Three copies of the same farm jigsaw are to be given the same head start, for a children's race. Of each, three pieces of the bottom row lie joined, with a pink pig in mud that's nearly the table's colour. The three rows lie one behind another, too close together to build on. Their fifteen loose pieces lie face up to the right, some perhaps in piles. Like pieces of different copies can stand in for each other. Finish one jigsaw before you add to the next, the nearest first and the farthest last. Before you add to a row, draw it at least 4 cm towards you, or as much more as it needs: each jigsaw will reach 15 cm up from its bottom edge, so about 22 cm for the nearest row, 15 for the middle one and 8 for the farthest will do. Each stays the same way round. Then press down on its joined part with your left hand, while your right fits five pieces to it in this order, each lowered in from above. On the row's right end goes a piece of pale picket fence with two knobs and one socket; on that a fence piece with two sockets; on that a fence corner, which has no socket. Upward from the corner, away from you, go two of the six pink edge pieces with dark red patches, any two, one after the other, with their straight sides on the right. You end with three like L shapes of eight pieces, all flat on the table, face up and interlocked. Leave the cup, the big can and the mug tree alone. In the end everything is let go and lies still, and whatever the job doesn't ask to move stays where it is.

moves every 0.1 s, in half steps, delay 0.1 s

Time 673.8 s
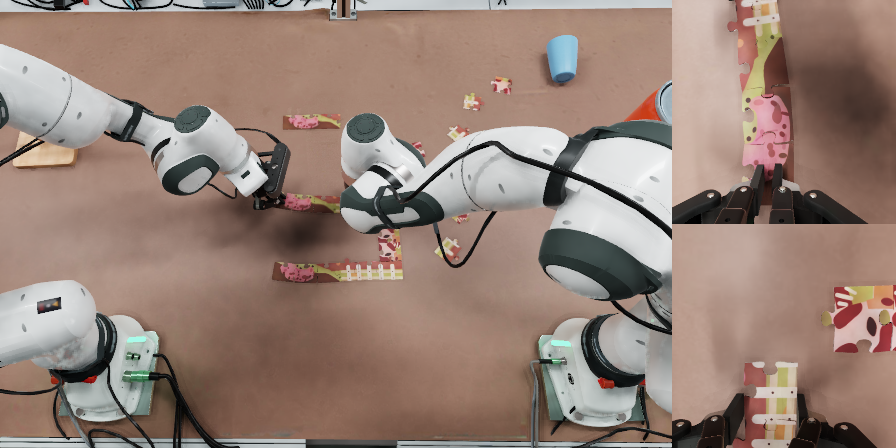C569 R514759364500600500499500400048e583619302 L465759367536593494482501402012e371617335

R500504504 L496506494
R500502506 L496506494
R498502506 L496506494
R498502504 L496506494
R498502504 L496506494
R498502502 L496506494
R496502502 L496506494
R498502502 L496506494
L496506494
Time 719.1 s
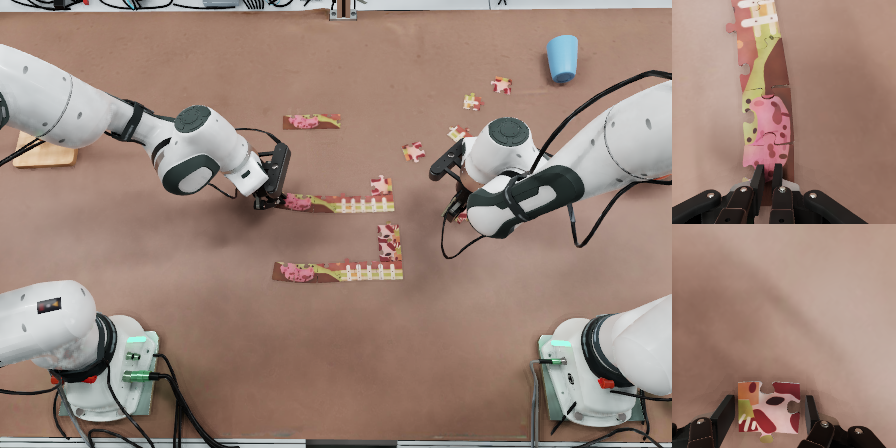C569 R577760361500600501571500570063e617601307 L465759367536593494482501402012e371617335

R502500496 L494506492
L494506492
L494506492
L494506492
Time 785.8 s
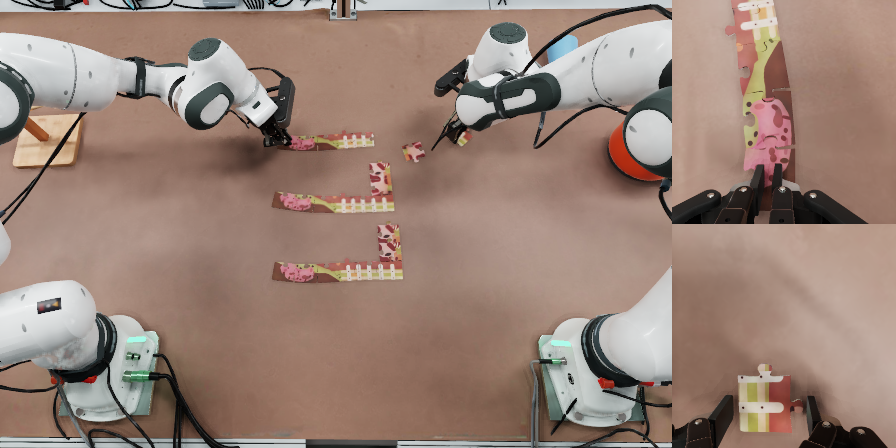C569 R584760416499600500574501568065e620618332 L467759410537593497491500400012e367635347

R502500500500500498479 L496508496
R502502498500500498490 L498508496
R504506494 L498508496
R504504494 L498508496
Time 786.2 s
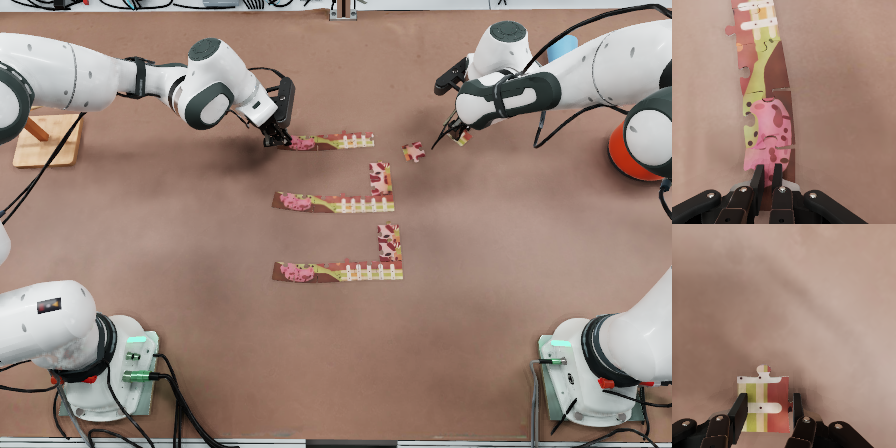C569 R583759417499600500573500568042e620618332 L467759410537593497491500400012e367635347

R504504494 L496508496
R504504494 L496508496
R504504494 L498508496
R504504494 L498508496
R504504494 L498508496
R504504494 L496508496
R504504494 L496508496
R504504494 L498508496
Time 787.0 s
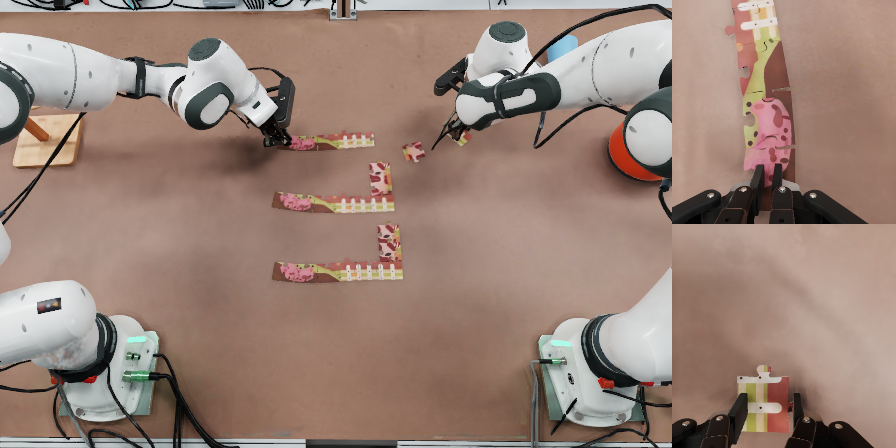C569 R584759416500600500573500568042e620618332 L467759410537593497491500400012e367635347

R504504494 L498508496
R504504494 L498508496
R504504494 L496508496
R504504494 L496508496
R504504494 L498508496
R504504494 L498508496
R504504494 L496508496
R504504494 L496508496
R504504494 L498508496
R504504494 L498508496
R502500494 L498508496
R504498494 L496508496
R504492494 L496508496
R502488494 L498508496
R502484494498500500523 L498508496
R504482494498500500523 L498508496
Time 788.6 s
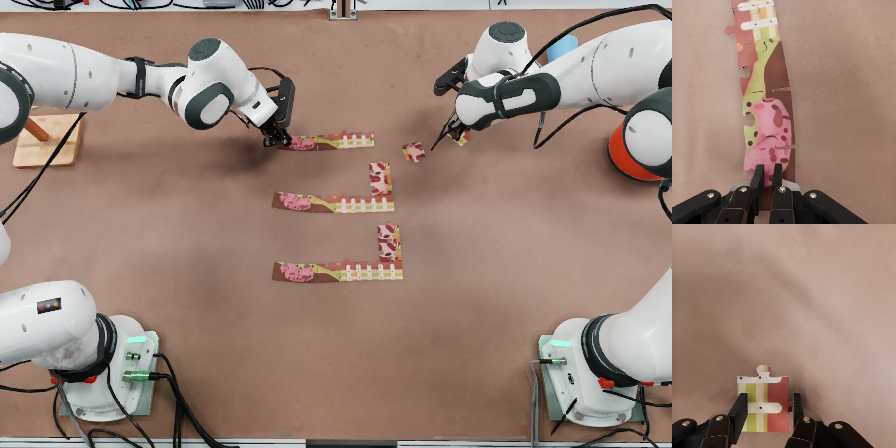C569 R584759416500600500574500568043e620618332 L467759410537593497491500400012e367635347

R502482496500500500522 L496508496
R498480504502500502509 L496508496
R496478508 L498508496
R496478510 L498508496
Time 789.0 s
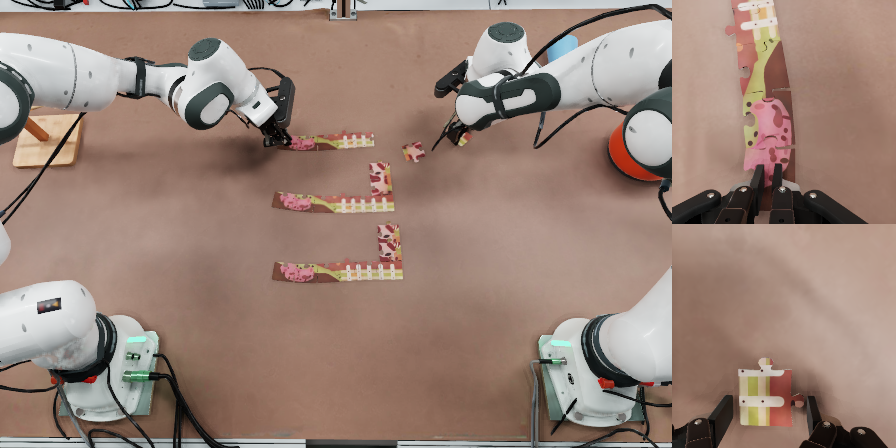C569 R584760415501600498574501568066e620618332 L467759410537593497491500400012e367635347

R496476510 L498508496
R496476510 L496508496
R496478510 L496508496
R496484506 L498508496
R498492502 L498508496
L498508496
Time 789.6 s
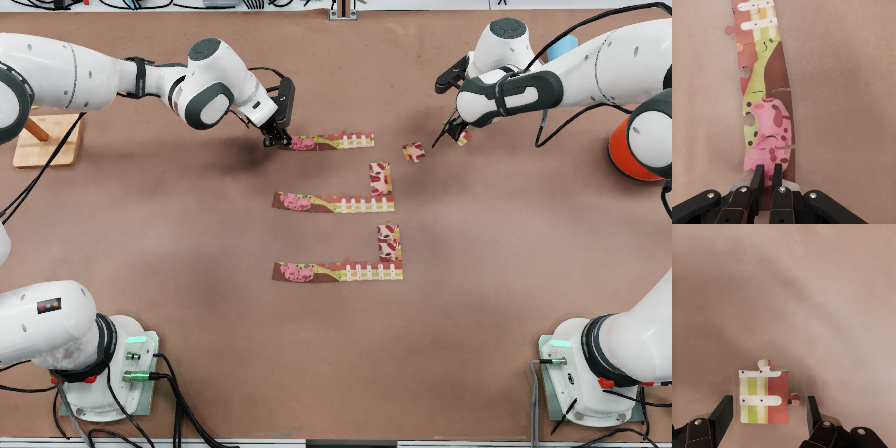C569 R584757416501600500574500568066e620617331 L467759410537593497491500400012e367635347

R500504496 L498508496
R500504496 L496508496
R500504496 L496508496
R498502498 L498508496
R498502498 L498508496
